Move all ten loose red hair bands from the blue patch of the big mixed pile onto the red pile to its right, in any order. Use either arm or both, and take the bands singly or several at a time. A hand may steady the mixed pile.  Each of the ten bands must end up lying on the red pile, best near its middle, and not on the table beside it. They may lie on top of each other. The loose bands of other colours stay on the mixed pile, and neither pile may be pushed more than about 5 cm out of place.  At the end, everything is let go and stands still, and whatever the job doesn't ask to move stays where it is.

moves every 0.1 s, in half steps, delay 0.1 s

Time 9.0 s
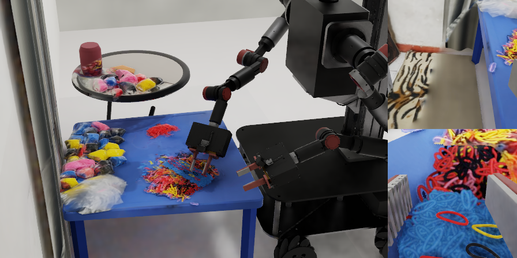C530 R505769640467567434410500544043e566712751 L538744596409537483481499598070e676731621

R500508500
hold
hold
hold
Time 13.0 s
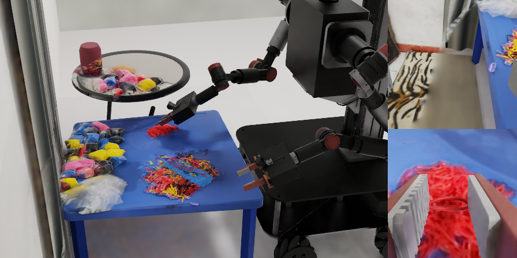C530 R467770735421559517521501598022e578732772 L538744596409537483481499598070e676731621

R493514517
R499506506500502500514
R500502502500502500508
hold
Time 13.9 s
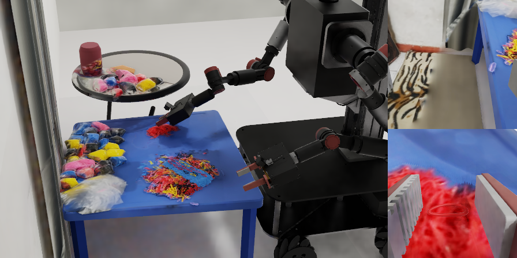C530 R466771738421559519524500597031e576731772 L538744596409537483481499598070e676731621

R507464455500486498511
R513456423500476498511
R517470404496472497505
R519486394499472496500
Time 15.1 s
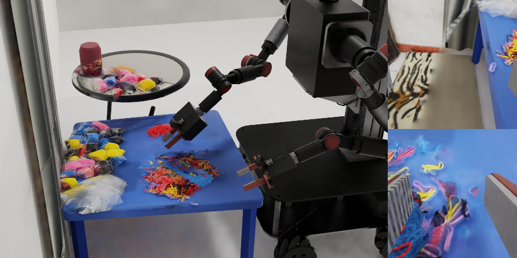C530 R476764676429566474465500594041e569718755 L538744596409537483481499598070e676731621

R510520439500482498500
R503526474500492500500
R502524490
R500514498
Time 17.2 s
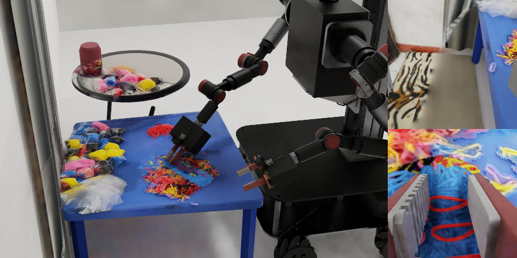C530 R479773667439566457443500582022e567718757 L538744596409537483481499598070e676731621

hold
R500488500500500500506
R499476504
R493464533500516502500
R485456562499528504500
R478470587499532504500
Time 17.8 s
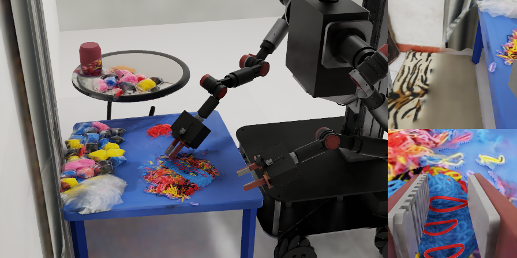C530 R478766674434565463452500587022e570721759 L538744596409537483481499598070e676731621

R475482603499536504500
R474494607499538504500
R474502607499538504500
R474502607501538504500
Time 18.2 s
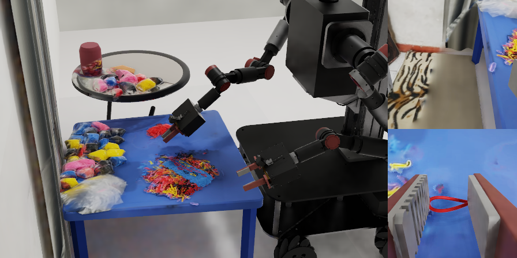C530 R472764697424563483479500598020e575726763 L538744596409537483481499598070e676731621

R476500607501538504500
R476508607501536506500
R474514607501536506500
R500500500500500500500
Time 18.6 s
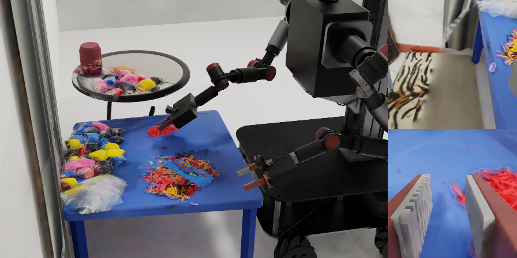C530 R467766721420560506508500600019e576728766 L538744596409537483481499598070e676731621

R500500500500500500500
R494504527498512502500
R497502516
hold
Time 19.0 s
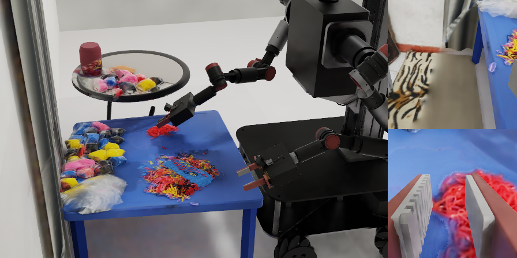C530 R466765722420560507509501600019e576728766 L538744596409537483481499598070e676731621

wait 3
R501498496502496500500
R499496494502490498500
R504498478501468496523
R507498463499450496523
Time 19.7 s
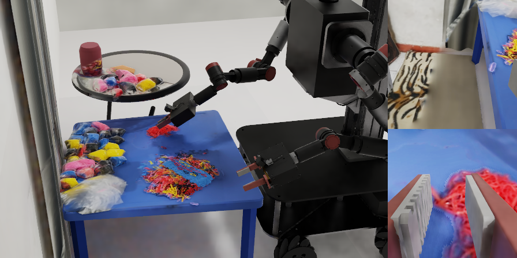C530 R467765718421561497495499600028e576730770 L538744596409537483481499598070e676731621

R509500455499444496514
R512502451499440494500
R512500449499440494500
R510498449501440496500
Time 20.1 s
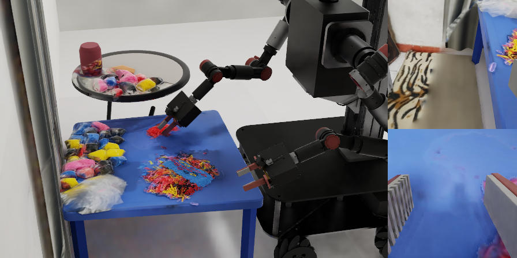C530 R470765707433564463451499587042e571732781 L538744596409537483481499598070e676731621

R509506453501440496500
R509512457501442494500
R503520474501464496500
R500524488500484498500
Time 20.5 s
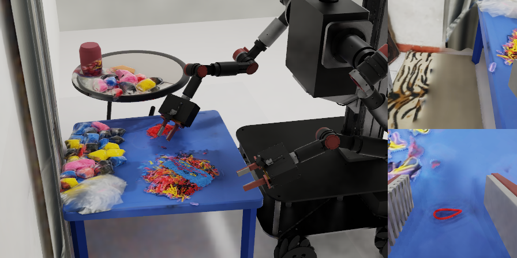C530 R472767698454566441421500561042e560730788 L538744596409537483481499598070e676731621

R501524496500492500500
R500514500
R500506500
hold
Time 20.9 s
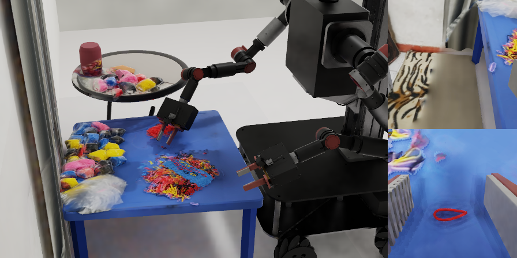C530 R472771697456566439419500558042e558729789 L538744596409537483481499598070e676731621

hold
hold
R500508500500498500492
R500512500500494500492
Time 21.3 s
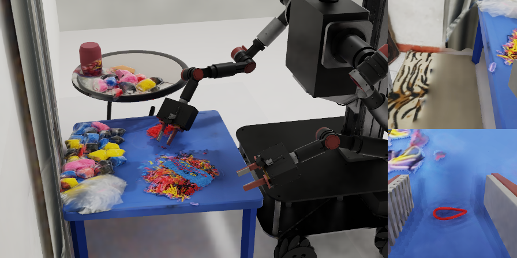C530 R472772697457566439418500558038e558729789 L538744596409537483481499598070e676731621

R500516500
R498518502
R500516500
R500512500
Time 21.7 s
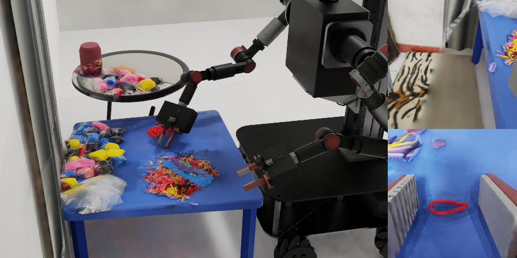C530 R472775698458567438417500556035e558729789 L538744596409537483481499598070e676731621

R502508500500500500494
R502508502500500500494
R502506502500500500485
R502504500500500500486
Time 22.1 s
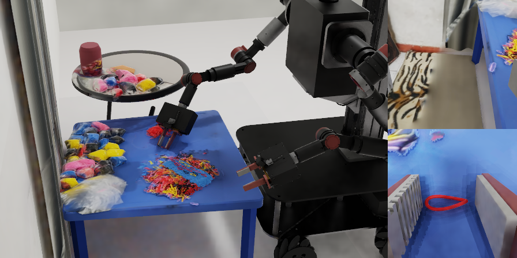C530 R472776698458566438417500556024e558729789 L538744596409537483481499598070e676731621

R502502500500500498493
hold
hold
hold
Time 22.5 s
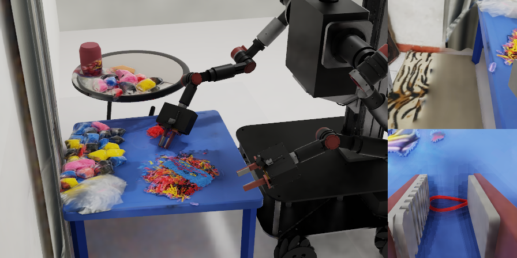C530 R472776698458566438417500556022e558729789 L538744596409537483481499598070e676731621

R500502500500500500506
R500488502500502500500
R500474502500504500500
R494460521500526502500
R488448540497548504500
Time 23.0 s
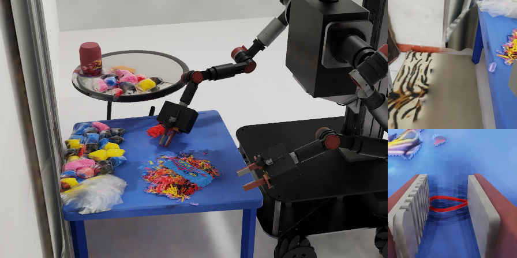C530 R471772700452566443423500564022e561730788 L538744596409537483481499598070e676731621

R487454556499556506500
R485464564499560506500
R485482566499562506500
R487496567499564506500
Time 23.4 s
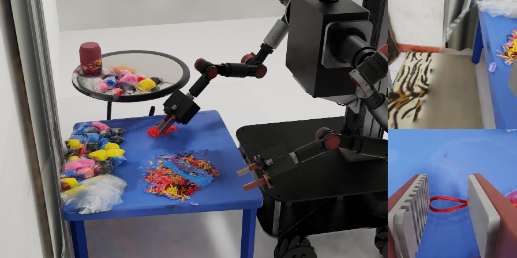C530 R468764712431563465455499589022e571734784 L538744596409537483481499598070e676731621

R487506567499564506500
R487512565501562506500
R489520557503558505500
R490526549501556504500
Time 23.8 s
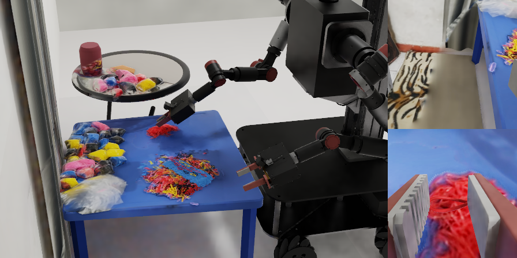C530 R465768729420560507509500600022e578731771 L538744596409537483481499598070e676731621

R493516527501532504500
R496508507504510503500
R500506502500504500514
R500502500500500500508
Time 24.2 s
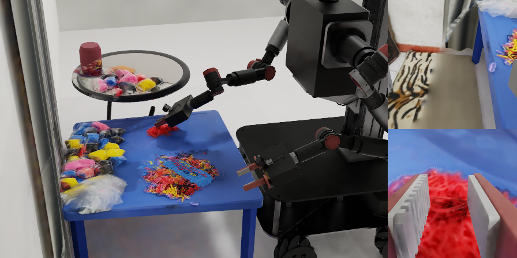C530 R464771732421558520524499597029e576728766 L538744596409537483481499598070e676731621

hold
hold
hold
hold
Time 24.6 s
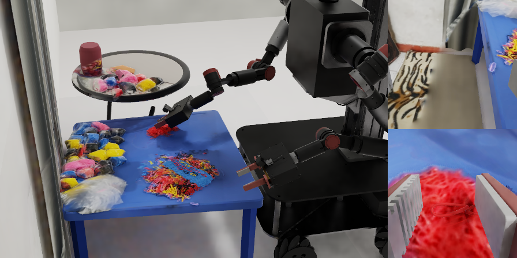C530 R464771732421558520524500597031e576728766 L538744596409537483481499598070e676731621

R501490496500496500500
R502478492500492498500
R511468464498474498512
R521460435499454496512
R530476420499448496505
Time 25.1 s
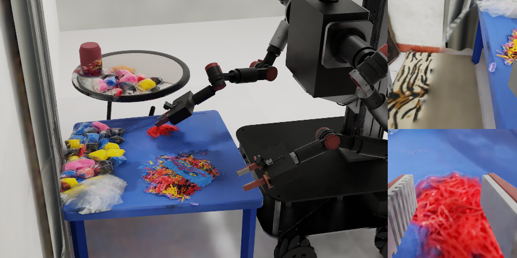C530 R466765726420560507508499600040e578729767 L538744596409537483481499598070e676731621

R532492413497446495500
R532500411499444496500
R532500413499444496500
R532500411499444494500
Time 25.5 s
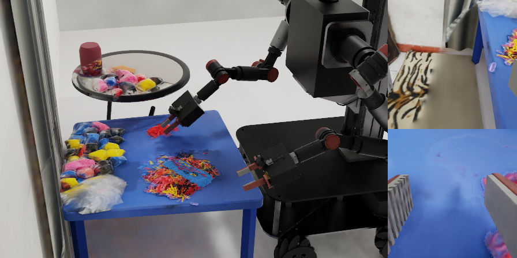C530 R474764704429563469460500592042e578732774 L538744596409537483481499598070e676731621

R532500411501444496500
R532498411501446496500
R530498412503446496500
R529506418503446496500
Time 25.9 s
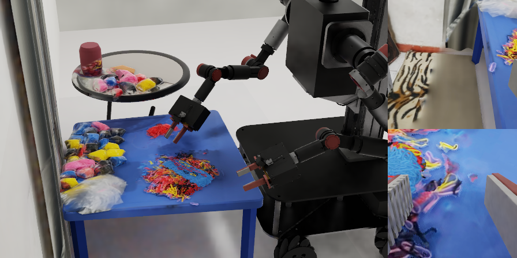C530 R481763684450565443425499566042e567730776 L538744596409537483481499598070e676731621

R528514422501446496500
R516520452500466498500
R504526480500486498500
R504522491500494500500
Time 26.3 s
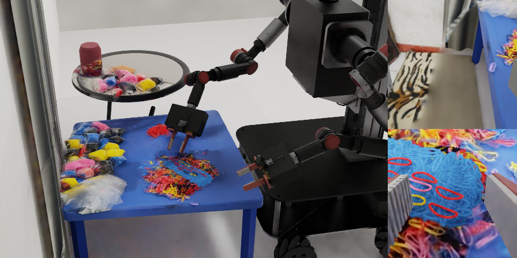C530 R485768673468567433410500543042e559724775 L538744596409537483481499598070e676731621

R500514498
R500506500
hold
hold
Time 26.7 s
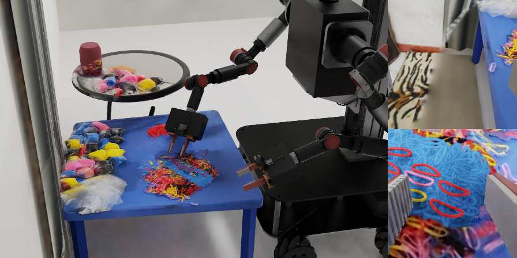C530 R485770673468567433410500543042e558724774 L538744596409537483481499598070e676731621

hold
R502508498500500500490
R502514498500500500490
R502516500500500500495
R502514498
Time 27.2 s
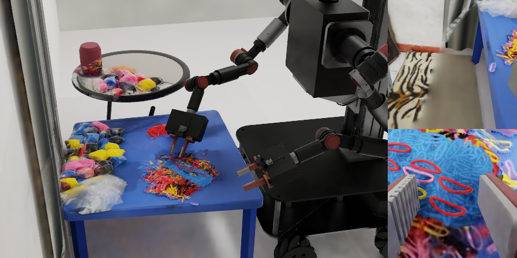C530 R485772673468567433410500543034e559724774 L538744596409537483481499598070e676731621

R500510500
R500508502
R500506502500524500500
R500502500500550498500
